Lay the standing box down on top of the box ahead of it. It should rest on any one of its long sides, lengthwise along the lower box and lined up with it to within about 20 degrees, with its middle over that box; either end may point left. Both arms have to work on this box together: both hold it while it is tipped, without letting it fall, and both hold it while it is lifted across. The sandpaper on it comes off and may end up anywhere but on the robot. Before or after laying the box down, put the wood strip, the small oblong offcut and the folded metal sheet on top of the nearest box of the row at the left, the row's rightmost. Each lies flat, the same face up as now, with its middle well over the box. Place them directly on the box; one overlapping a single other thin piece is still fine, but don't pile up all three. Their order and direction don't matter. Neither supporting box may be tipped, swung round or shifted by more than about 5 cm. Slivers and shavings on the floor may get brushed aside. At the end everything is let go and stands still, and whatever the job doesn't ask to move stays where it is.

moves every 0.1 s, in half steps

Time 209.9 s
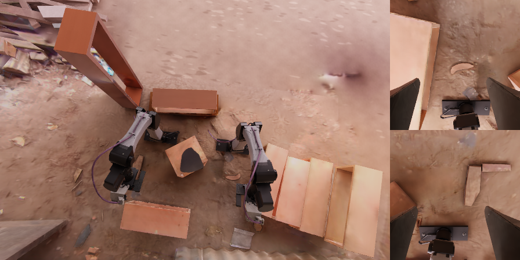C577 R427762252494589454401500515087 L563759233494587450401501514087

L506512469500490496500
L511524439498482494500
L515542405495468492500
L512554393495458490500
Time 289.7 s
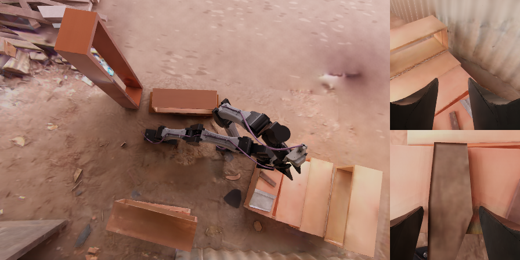C577 R605793277578557474468500405072 L600711255559506419419499441038

R486416505500500494500
R484398505499500490500
R465392515497500488500
R440402523497500490500
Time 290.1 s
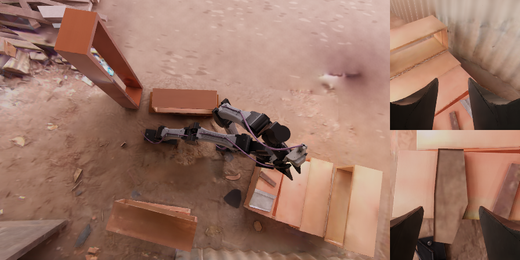C577 R600781278579556474468500405072 L600711255559506419419499441038

R436428523
R451450520
R477488512
R495518508
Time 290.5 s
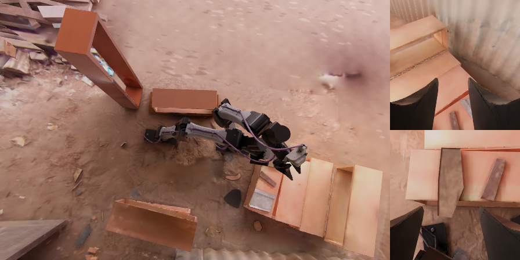C577 R592769281581552473468501405072 L600711255559506419419499441038

R504526506502500506500
R504520506
R506516506
R506518506
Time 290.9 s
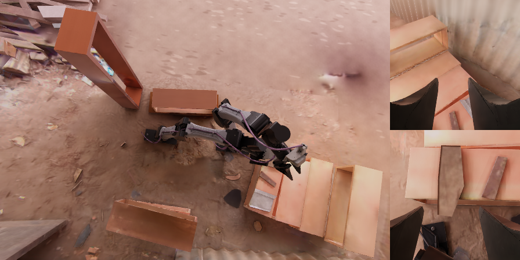C577 R592770281581552473468501405072 L600711255559506419419499441038

R506518504
R504516502
R504516500
R504516498
R504516498
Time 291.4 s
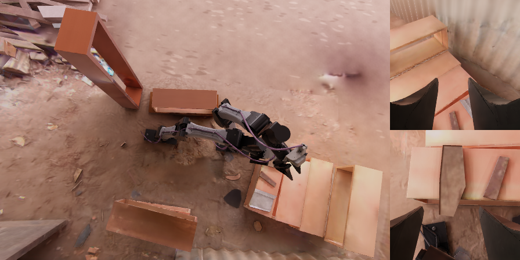C577 R592770281581553474468501405072 L600711255559506419419499441038

R504514498
R502510500
hold
hold
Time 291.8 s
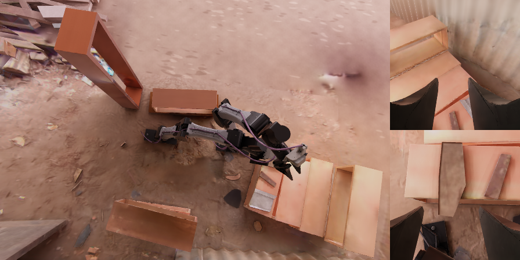C577 R592772281580554474468501405072 L600711255559506419419499441038

hold
hold
hold
hold
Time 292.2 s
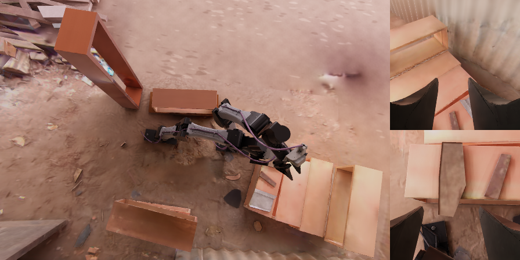C577 R592772281580554474468501405072 L600711255559506419419499441038

hold
hold
hold
hold
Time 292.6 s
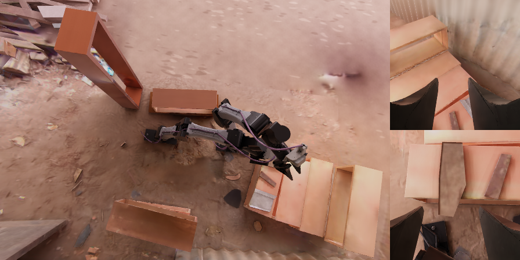C577 R592772281580554474468501405072 L600711255559506419419499441038

hold
hold
hold
hold
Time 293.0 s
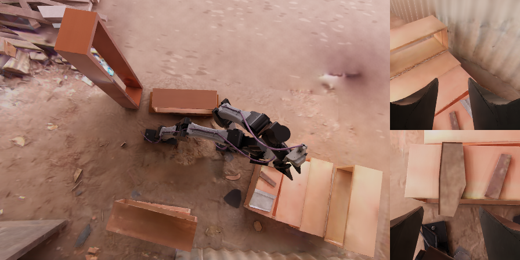C577 R592772281580554474468501405072 L600711255559506419419499441038

done
